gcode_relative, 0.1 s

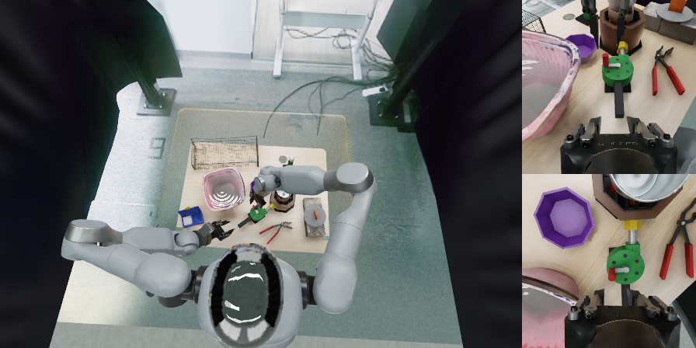R 363 26 122, -16 22 -96, -82 -57 0, 35. L 265 130 93, 41 -50 -76, -77 -63 0, 41. Camera 13 -20 1427, 37 1 -93, 5 -100 1

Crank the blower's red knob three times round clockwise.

T1 G91 G1 X3.2 Y-1.3 Z0.7 A-0.1 B-0.2 C-0.3 S35.7
T2 G91 G1 X0.8 Y-6.7 Z-6.0 A0.0 B0.0 C0.0 S41.7
